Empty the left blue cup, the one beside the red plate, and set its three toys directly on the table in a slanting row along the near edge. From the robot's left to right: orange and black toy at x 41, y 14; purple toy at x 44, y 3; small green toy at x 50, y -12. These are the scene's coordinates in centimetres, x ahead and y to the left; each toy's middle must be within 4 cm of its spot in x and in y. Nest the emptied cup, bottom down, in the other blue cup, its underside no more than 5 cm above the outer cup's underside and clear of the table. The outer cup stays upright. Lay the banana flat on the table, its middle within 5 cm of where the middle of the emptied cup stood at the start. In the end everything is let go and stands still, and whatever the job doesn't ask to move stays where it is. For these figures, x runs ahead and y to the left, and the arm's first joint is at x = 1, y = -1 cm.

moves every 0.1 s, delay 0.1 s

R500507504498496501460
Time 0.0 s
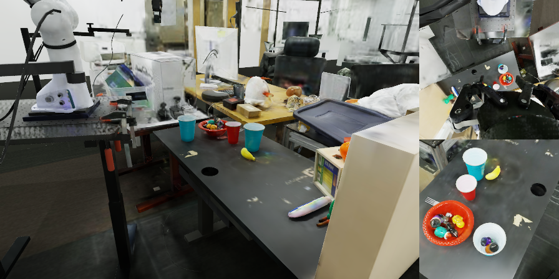C524 R450505529496600499488500599088e336420509

R501515507496492502460
R502527513492486504460
R504536517489480506463
R505542520487477507473
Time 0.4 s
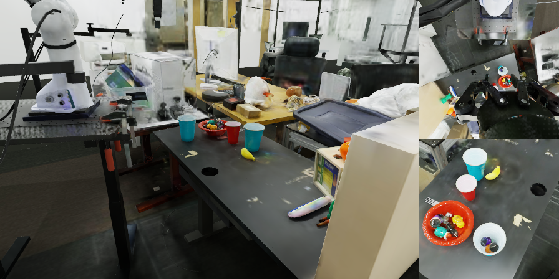C524 R449510532494600495481503598060e339419510

R506545521487475507482
R507545521487475507492
R507545520487475507500
R508544520487475508500
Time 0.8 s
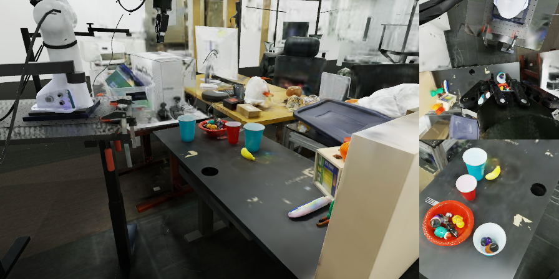C524 R450523538489598481459513590037e350416513

R508543521487475508500
R510542522487474508500
R511542523487474508500
R512542524487475508500
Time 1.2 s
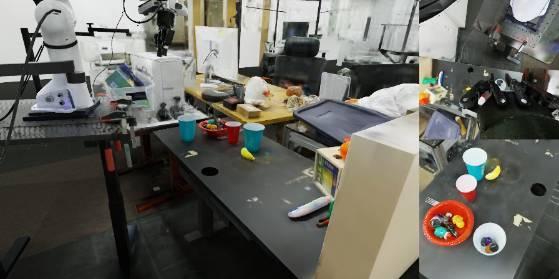C524 R449536544489593465437521575037e363416519

R512542525488475508500
R513542526488475508500
R513543526488475508500
R512543526488475508500
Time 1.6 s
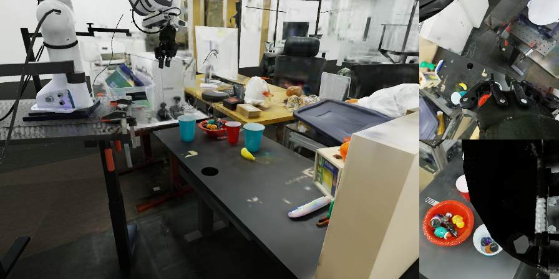C524 R450549550493587451419524554037e378418526

R512544527487476509500
R512544526487476509500
R512544525486476509500
R512543523486476509500
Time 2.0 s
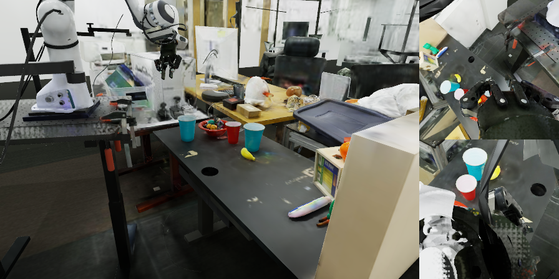C524 R452564557502579439406522526037e394425536

R512543522485476509500
R512543521485476508500
R512543520485476508500
R513544517485476508500
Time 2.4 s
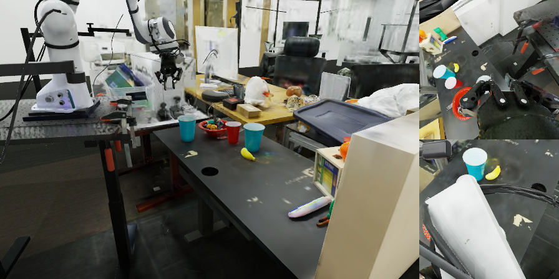C524 R453576562511572432402517503037e404434545

R514542514485477508500
R513531510488484506500
R514527506489486504500
R515522503491488503500
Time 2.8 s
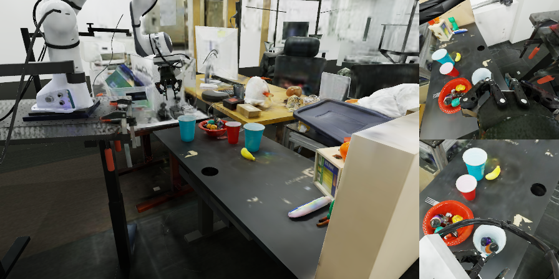C524 R454588566520565427402509481037e411445554

R515519501491488503500
R513517500492489503500
R511510500494492502500
R511507499495494501500
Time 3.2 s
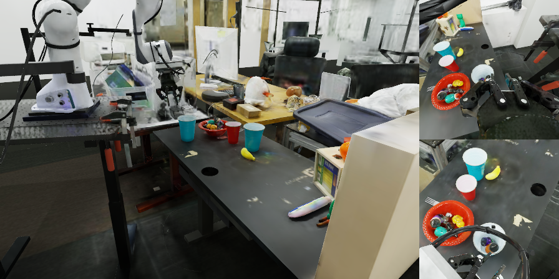C524 R456595566526562426405504470037e414451558

R511504497495495501500
R511504496495495500500
R510504496496495500500
R509505496496495500500
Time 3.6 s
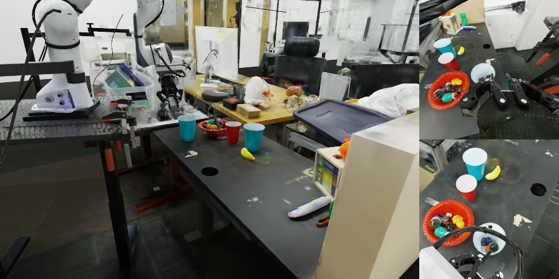C524 R457598565528560425406502466037e415454559

R509505497496495501500
R509504498497496500500
R508502500497497500500
R508500501498498500500
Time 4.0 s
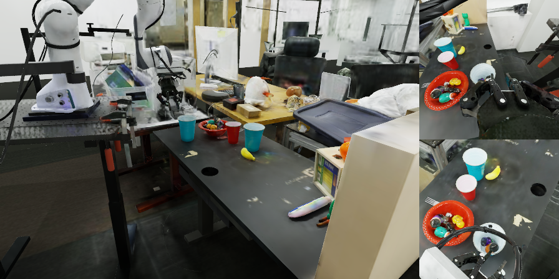C524 R457600563530559425407501464037e416455560

R507499502
R507498502
R507498501
R506498501
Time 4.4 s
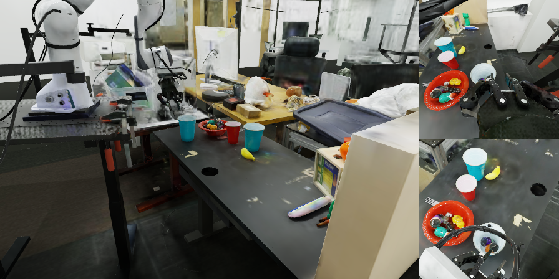C524 R458600563530559425407501463037e416456560

R504499500
R502499500
hold
hold
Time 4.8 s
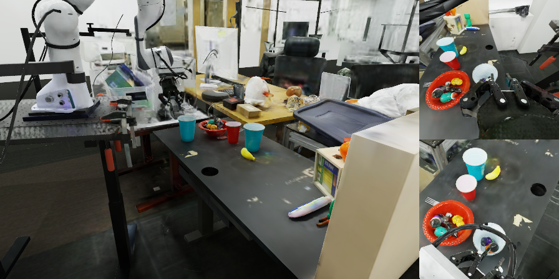C524 R459600564531558425407500462037e416456560

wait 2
R503503493
R506507487
R508515480
R508521478
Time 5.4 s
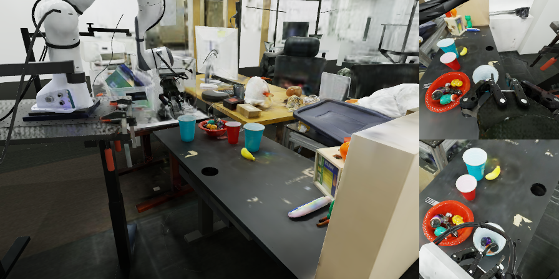C524 R461600562532557424408500462037e416457561

R505523482
R503524486503501501500
R502522490504501500500
R502520494504501500500
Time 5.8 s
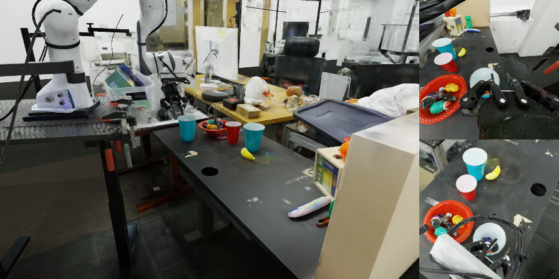C524 R463605556532555423408498461037e419460560

R501518495504502499500
R501516497504502499500
R500515497505502499500
R500515497505502499500
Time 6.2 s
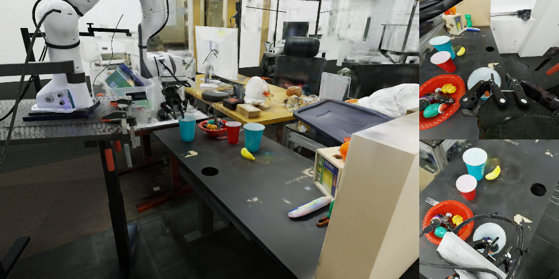C524 R464608553532555423408498460037e420462561

R500515496505502499500
R500514497504502499500
R499512498504502499500
R498510500505502499500
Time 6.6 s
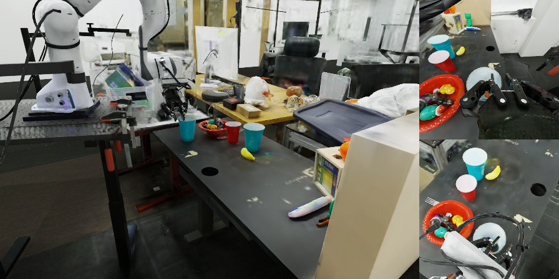C524 R465610552533555423408498460037e421463561

R498508501505502499500
R498507501505502499500
R497506501505503500500
R497505500504502500500
